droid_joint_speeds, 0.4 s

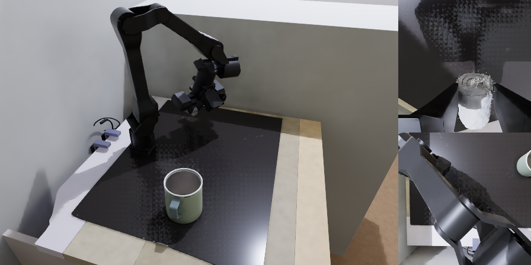R joints 45 86 49 -60 -19 77, 106 188 59, -31 16 -94, -53 -84 3, 28. Camera 374 -613 566, -24 78 -58, 95 30 0

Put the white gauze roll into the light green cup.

[-0.50, -0.24, 0.12, -0.11, 0.10, -0.30, 0.67]
